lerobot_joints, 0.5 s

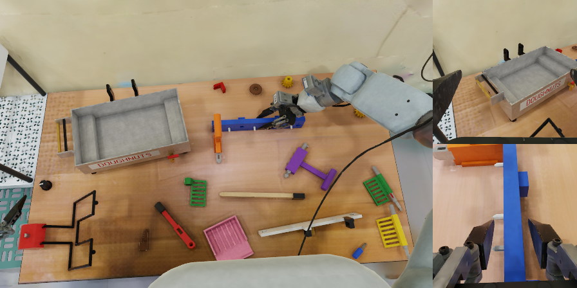R joints 16 51 -88 57 59 13 -55, 546 -137 39, -1 71 -71, 100 0 -1, 37. L joints 104 -69 -102 -118 -36 25 70, 299 445 317, 89 -38 -24, -39 -92 -2, 101. Camera 101 26 965, 38 -2 -92, -6 -100 0
{"right_j1.pos": 16.4, "right_j2.pos": 51.1, "right_j3.pos": -87.6, "right_j4.pos": 57.3, "right_j5.pos": 59.0, "right_j6.pos": 13.4, "right_j7.pos": -55.3, "right_grip.pos": 37, "left_j1.pos": 103.6, "left_j2.pos": -68.9, "left_j3.pos": -101.6, "left_j4.pos": -117.7, "left_j5.pos": -35.7, "left_j6.pos": 25.4, "left_j7.pos": 70.2, "left_grip.pos": 100}

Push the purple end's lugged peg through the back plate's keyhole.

{"right_j1.pos": 20.8, "right_j2.pos": 40.3, "right_j3.pos": -88.0, "right_j4.pos": 65.3, "right_j5.pos": 58.7, "right_j6.pos": 12.9, "right_j7.pos": -56.5, "right_grip.pos": 38, "left_j1.pos": 103.6, "left_j2.pos": -68.9, "left_j3.pos": -101.6, "left_j4.pos": -117.7, "left_j5.pos": -35.7, "left_j6.pos": 25.4, "left_j7.pos": 70.2, "left_grip.pos": 100}
